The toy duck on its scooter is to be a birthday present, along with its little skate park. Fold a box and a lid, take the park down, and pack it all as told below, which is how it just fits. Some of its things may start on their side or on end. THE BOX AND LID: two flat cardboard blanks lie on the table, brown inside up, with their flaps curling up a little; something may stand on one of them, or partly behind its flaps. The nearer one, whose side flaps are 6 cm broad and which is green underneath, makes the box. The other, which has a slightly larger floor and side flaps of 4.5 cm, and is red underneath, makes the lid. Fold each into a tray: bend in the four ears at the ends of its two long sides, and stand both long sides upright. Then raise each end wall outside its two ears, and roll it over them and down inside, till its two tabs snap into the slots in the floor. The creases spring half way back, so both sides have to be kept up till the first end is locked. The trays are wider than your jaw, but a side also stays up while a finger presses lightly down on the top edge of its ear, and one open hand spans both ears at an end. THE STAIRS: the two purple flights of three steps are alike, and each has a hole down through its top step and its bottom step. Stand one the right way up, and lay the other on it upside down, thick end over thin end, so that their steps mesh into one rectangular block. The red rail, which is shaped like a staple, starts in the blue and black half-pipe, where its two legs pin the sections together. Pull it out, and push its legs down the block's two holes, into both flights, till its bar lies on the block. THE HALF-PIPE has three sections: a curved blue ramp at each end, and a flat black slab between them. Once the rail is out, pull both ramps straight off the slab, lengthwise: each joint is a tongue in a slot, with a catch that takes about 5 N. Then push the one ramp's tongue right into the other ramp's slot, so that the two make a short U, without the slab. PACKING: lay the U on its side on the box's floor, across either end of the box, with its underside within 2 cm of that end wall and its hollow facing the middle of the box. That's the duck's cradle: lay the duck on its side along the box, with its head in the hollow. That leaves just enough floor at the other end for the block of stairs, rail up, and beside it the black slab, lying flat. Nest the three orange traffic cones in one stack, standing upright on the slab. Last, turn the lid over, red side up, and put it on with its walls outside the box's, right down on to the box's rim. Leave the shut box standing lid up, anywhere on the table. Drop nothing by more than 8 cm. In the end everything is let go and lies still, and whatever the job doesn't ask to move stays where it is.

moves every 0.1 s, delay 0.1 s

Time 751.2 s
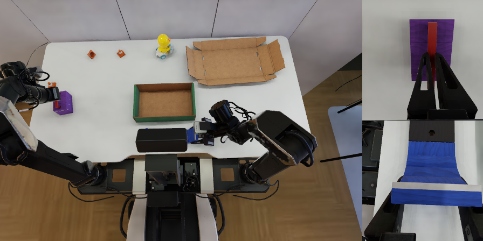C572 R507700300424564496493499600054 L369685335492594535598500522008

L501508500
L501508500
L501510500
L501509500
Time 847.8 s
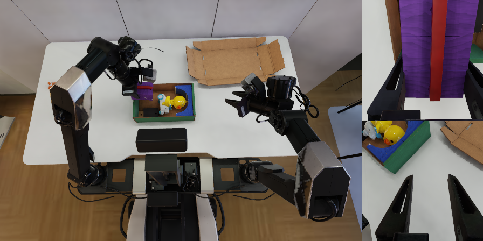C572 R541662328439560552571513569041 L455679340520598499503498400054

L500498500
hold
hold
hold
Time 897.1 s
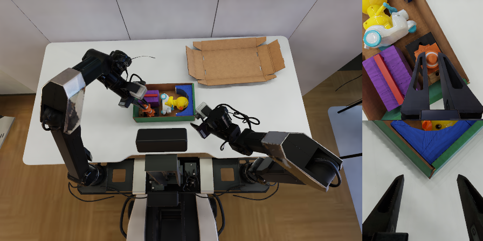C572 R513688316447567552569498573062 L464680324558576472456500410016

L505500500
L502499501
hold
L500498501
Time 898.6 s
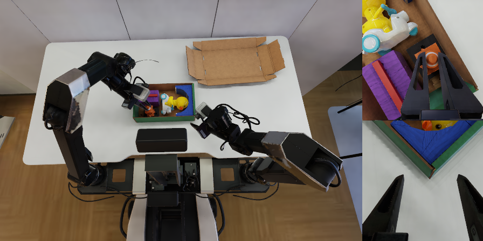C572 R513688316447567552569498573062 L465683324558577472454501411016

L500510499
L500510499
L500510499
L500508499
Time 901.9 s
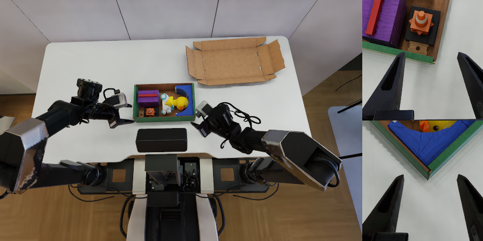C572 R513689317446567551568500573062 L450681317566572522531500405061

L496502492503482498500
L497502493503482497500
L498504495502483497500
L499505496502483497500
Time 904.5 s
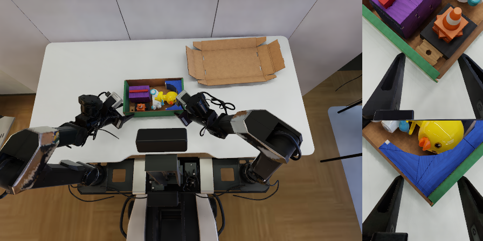C572 R495693330447568551568499573063 L441692327552567554572500430061

R472498529 L472500530
R475498531 L475501532
R477497533 L477501533
R480498534 L479501534
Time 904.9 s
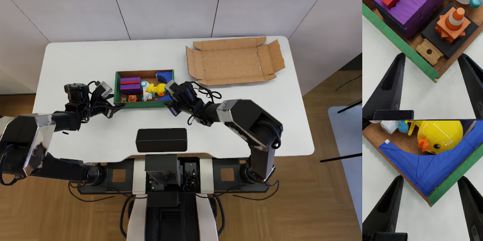C572 R485693340446568550568499573063 L431692338551567554573500431061

R482498535 L481501535
R485499536 L483501537
R487498538 L485501538
R489499538 L488501538
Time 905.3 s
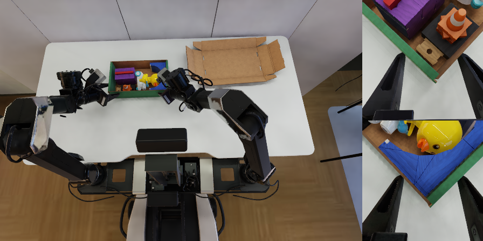C572 R478693353446568550568500574063 L424692351551567554573500432061

R491499539 L489501538
R493498538 L491501537
R495498534 L493501534
R497498526 L495501526
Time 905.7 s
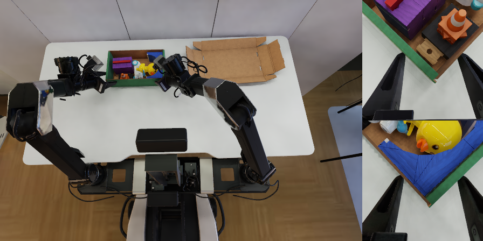C572 R474693366446568550568500574063 L420692365550567554573500432061

R498498521 L497501520
R499498518 L498501517
R499499517 L498501516
R499499514 L498501513
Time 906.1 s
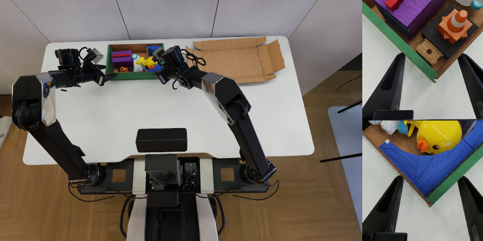C572 R473692374446567550568500574063 L419692372551567554573500432061

R500499511 L498501511
R500499509 L499500509
R500500508 L499500508
R500500509 L499500508
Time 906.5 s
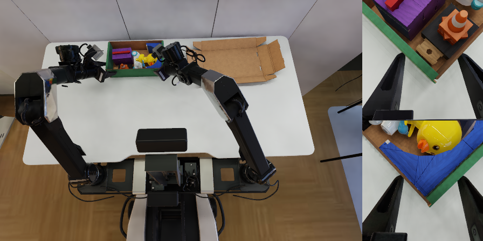C572 R473692378446567550568500573063 L418692376551567554573499432061

R500499509 L499500508
R500500507 L499500506
R500500504 L499500504
R501500502 L499500502
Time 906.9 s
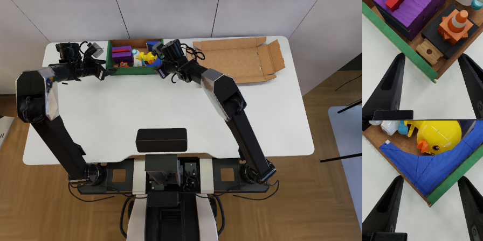C572 R472692380446567550568500573063 L418692378551567554573500432061

hold
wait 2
R515485490 L488485487
R530471478 L478470472
R538469478504497497500 L479466467499494499500
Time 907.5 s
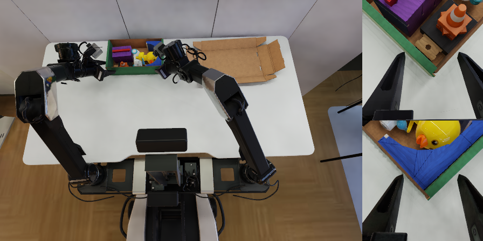C572 R476691378446568550568500573063 L416691375551568552573499431061

R537476483508495494500 L487470468499490498500
R536490485507495492500 L494479466497490498500
R525499488503497494500 L496486475498494499500
R525497490503497495500 L497486476499493499500
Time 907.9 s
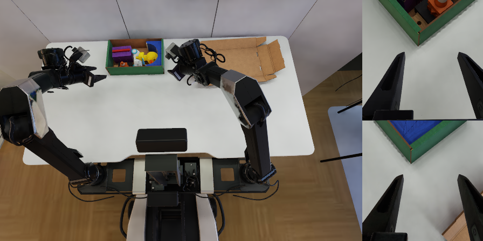C572 R490682373448567553563487577063 L411682363547569555580494440061

R531495490506495493500 L497486471497490498500
R538494490507495493500 L496485465496489499500
R527496492504496495500 L497486475499493500500
R526498491504496495463 L498487475499493499500
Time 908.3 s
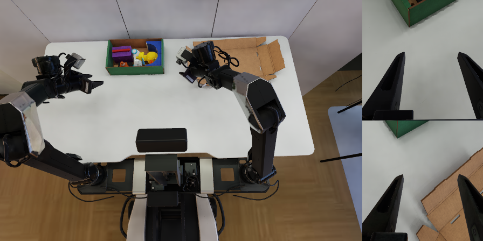C572 R502680371451567556556475579063 L410678353541571557586490450061

R530498489506495493463 L497487470497490498500
R538498488506495492477 L497486465496489498500
R526497492504497496495 L498487476499493499500
R526498492504497496500 L498487476499493499500
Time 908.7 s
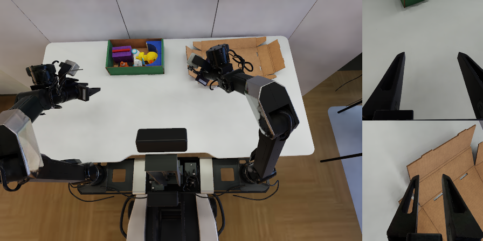C572 R513680368453566558547463580027 L410675343536573558591485462061

R530500489506495493500 L496488470497490499500
R538501488507495492500 L497486465496489499500
R526499491505497496500 L498487475499493499500
R526500491504497496500 L498488476499493499500
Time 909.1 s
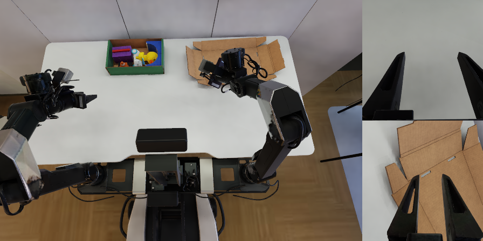C572 R525679366454565561538452579027 L409671332530575558595481475061

R530501490506495493500 L497488470497490498500
R538502489507496492500 L497486465497489499500
R526501491504497495500 L498488476499492500500
R526504491504497496500 L498487477499493499500
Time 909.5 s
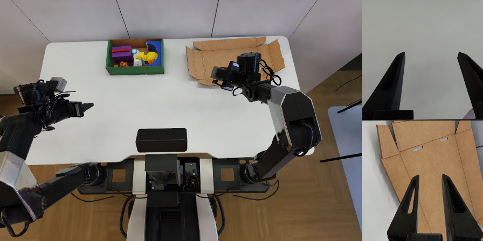C572 R537680363456564564528442577027 L408668321525578557597478489061

R530507490506494494500 L498487471497491498500
R538510489506496492500 L497486466497489499500
R526507492504498495500 L498488477499492500500
R523508492504497496500 L499493490501497500500
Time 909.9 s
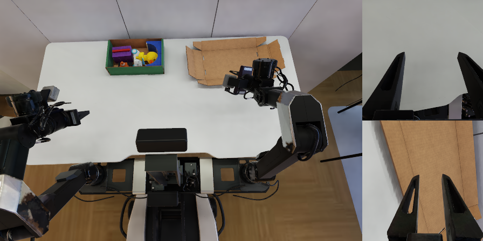C572 R549682361457562566517434573027 L408664311519581556597475502061

R527511490506495494500 L500497497
R534515489506496493500 L500499498
R524512491504497495500
R519511493502498496500
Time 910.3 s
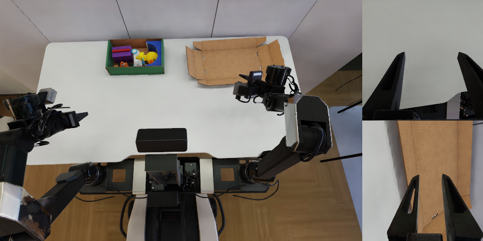C572 R559685359458559569506426567027 L407663310518580557597475504061

R517510494503497497500
R517510494502498497500
R513510494501499497500
R509507495501499498500
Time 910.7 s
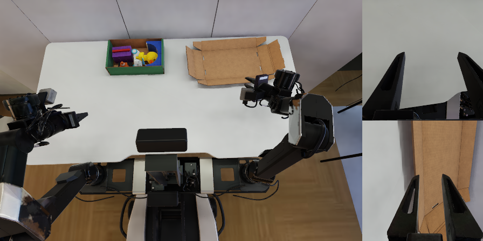C572 R566688357459558570499423563027 L407663310518580557597475504061

R507506495501499499500
R506505496501499499500
R506505496501498499500
R505505496
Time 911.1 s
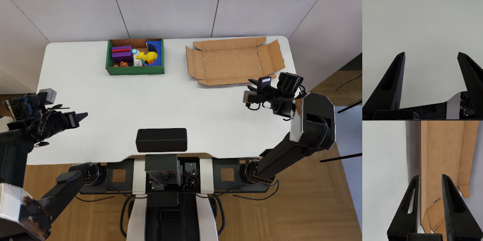C572 R569690356459557571496421561027 L407663310518580557597475504061

R506505496501499499500
R503503497
R501502498
R498502498
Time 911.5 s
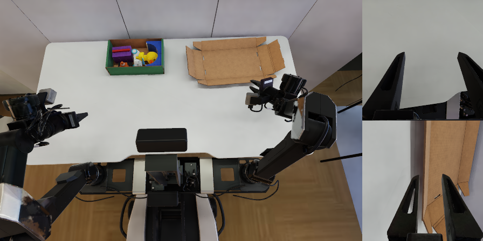C572 R572691356459557571494420560027 L407663310518580557597475504061

R498501498
R498501498
R498501498
R498501498
hold
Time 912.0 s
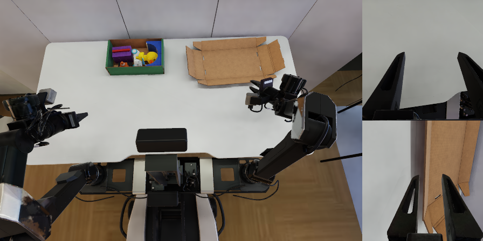C572 R572691356459557571494420560027 L407663309518580557597475504061

hold
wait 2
R494507506499500500500
R489513511498501500500
R490513509
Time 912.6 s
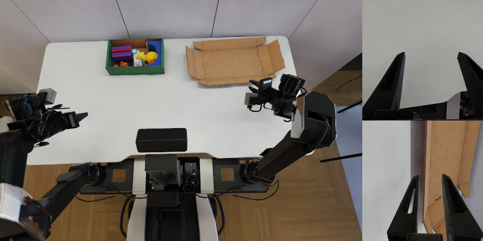C572 R570692357459557571494420560027 L407663309518580557597475504061

R493511508
R495509510
R494509511
R495507510
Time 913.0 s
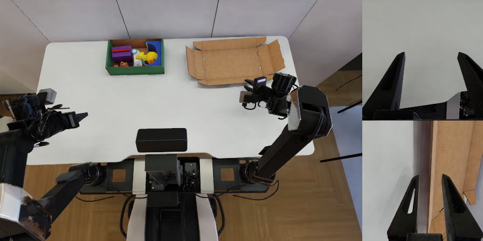C572 R567697360459558570494422562027 L407663309518580557597475504061

R498503507
R498502507
R498502508
R497502509
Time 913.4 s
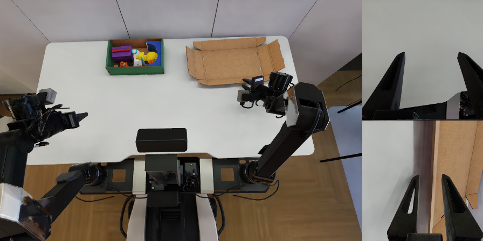C572 R566698362459558570494422562027 L407663309518580557597475504061

R498502509
R498501507
R499500505500500500474
R500499504500500500474
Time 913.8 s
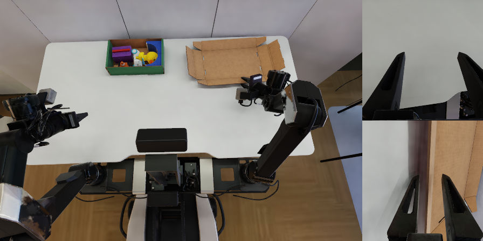C572 R565699364459558570494421561020 L407663309518580557597475504061

R501498503500500500488
hold
hold
hold
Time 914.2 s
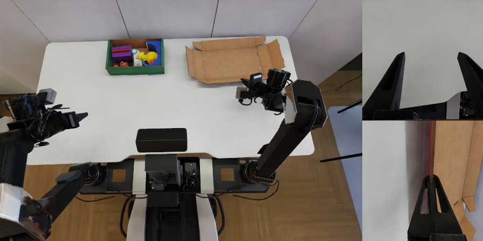C572 R565698365458557571494421561002 L407663309518580557597475504061

hold
R495500486495501499499 L505503499501507501460
R489498472492502499499 L510506499502513501460
R487498469491501500499 L509507499502511501460
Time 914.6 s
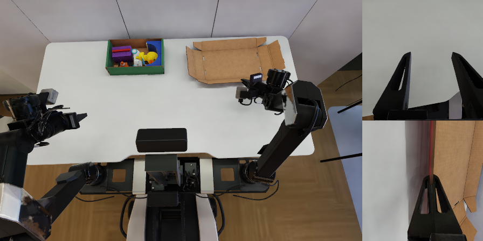C572 R564698363460560569495423564002 L409663309521580556597476497038

R484498468491500500499 L509507499502512501471
R482496468491500499499 L511507499502514501485
R482497470491499499499 L509507499501512501500
R481497472491499500499 L510507499501512501500
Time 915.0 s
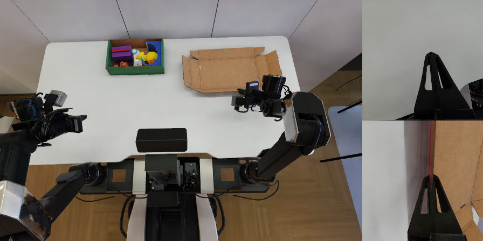C572 R559697351461569561495432573002 L413665309530578555595478479000

R479497472491500500499 L511508499502514501500
R479498474492499499499 L510508499501513501500
R477498474492499499499 L510508499501512500500
R474497474491500500499 L512508499501514501500
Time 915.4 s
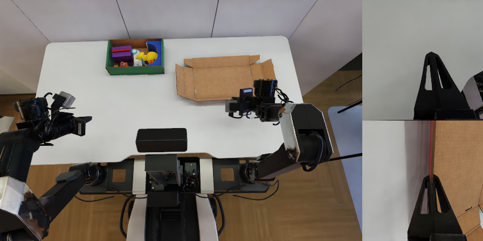C572 R552696340462577552495442581002 L417668308538577551590481461000

R475498476492498500499 L510508499501512501500
R474497479492498500499 L510508499501513501500
R471497479491499500499 L511509499501515501500
R472498481492498500499 L510508499500512501500
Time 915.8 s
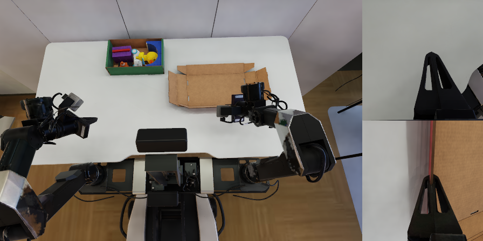C572 R543696331463583542496453588002 L421670308546576546582485444000

R471498482492498500499 L510508499500512501500
R468498481491499500499 L512508499501515501500
R470498483493498500499 L510508499501513501500
R469499486493498500499 L510509499501513501500
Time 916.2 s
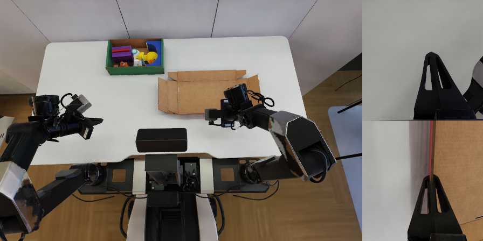C572 R532696323464588532496464593002 L425672308552576538570488430000

R466499486492499500499 L512509499501514501500
R469499488493498500499 L510508499500512501500
R468499488493497500499 L510508499500513501500
R465499489492499500499 L512508498501515501500
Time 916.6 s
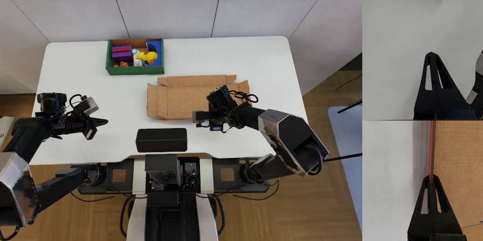C572 R521695318464591522496475597002 L429675307557576531556491418000

R467499491493498500499 L511508498500513501500
R467499491493498500499 L510508499501513501500
R464500491492499500499 L511509499501515501500
R466500492493498501499 L510508499500512501500
